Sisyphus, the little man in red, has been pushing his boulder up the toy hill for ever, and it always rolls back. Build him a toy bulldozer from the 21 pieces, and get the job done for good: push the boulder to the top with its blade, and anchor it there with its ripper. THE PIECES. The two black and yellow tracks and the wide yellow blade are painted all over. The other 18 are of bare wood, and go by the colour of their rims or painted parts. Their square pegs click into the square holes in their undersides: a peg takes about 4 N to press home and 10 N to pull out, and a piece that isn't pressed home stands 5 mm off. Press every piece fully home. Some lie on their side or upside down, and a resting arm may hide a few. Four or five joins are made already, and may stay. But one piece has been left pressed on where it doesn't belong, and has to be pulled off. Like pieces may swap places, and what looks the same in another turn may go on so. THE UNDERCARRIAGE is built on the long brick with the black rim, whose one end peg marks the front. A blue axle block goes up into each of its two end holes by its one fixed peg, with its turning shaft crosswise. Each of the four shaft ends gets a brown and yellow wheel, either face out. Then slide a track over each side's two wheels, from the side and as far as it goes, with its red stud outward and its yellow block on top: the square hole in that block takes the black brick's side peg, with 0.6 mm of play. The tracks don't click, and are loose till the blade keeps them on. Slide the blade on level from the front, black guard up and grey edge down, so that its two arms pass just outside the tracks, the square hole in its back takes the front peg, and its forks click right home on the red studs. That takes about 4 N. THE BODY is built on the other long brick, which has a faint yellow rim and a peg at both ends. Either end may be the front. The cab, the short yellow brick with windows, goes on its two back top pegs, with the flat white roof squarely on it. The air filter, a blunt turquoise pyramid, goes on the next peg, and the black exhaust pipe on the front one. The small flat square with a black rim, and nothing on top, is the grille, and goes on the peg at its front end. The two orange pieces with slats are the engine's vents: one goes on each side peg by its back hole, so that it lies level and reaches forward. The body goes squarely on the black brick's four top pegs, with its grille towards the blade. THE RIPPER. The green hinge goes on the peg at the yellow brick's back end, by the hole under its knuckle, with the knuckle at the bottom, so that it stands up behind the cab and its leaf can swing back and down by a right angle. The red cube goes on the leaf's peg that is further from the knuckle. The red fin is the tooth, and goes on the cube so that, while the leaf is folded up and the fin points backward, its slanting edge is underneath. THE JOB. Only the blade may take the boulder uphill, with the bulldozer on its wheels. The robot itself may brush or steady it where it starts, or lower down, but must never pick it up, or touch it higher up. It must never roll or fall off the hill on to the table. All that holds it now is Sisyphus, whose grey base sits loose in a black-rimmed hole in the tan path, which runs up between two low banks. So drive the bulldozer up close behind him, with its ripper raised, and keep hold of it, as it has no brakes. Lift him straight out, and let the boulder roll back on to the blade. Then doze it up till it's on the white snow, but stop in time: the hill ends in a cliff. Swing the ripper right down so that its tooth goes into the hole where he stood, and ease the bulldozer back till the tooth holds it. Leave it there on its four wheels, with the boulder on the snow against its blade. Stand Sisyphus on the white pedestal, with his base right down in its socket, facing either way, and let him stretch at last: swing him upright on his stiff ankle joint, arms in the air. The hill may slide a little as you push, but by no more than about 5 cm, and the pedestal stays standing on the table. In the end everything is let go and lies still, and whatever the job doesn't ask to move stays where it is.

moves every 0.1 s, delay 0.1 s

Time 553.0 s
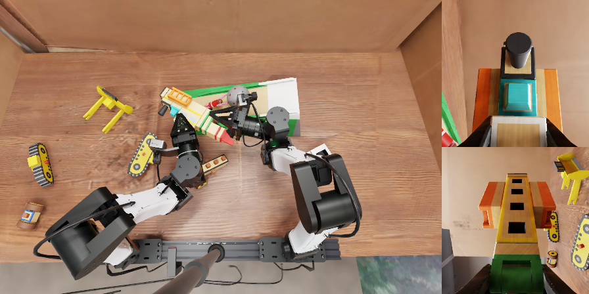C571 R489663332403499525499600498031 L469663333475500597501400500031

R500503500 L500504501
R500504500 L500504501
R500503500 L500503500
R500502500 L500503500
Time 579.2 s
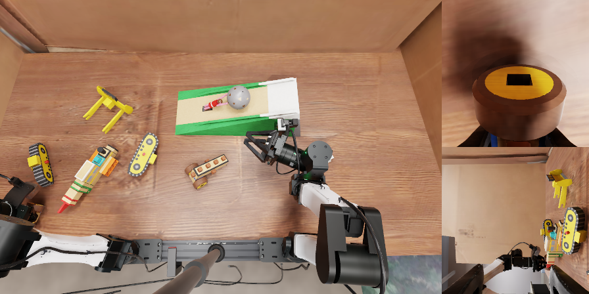C571 R514662316409499540499600500044 L345708267500600499597499475031

R494486507508503498540 L494486501501500503490
R490481511512505496522 L494480502502500504490
R486476514517506494500 L492474503502500505490
R483476516520508491500 L494466504502500505490
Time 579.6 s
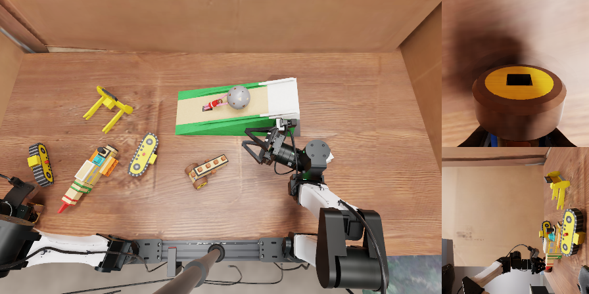C571 R513662317409501542501600500086 L345708267501600499597499475031

R482479517521510488500 L493457506503500506490
R482481516521511486500 L497449511505499508490
R484481516523511485500 L504445515506498507490
R488480515522510487500 L507450516507498506490
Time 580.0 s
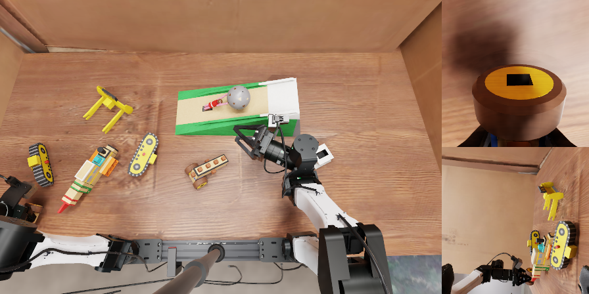C571 R506661319412507547513599509086 L349701266504600498597496475031

R490482513520509487500 L510451518508497506490
R490483511518508487500 L516452518508496505490
R490482509518507487500 L517453518508497504490
R490481508518506487500 L519454520509496504490
